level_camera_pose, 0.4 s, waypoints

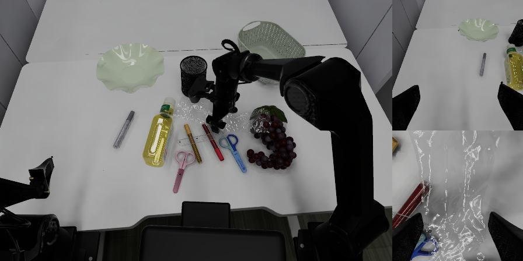R 82 673 472, -1 100 2, 43 -1 90, 82. L -318 456 210, -3 54 84, 100 0 3, 100. Camera 697, 1 84 54, 100 -1 0
R521668368499600502543499590082 L421614303497554584600500503100

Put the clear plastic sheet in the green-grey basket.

R521671367500600501544500590082
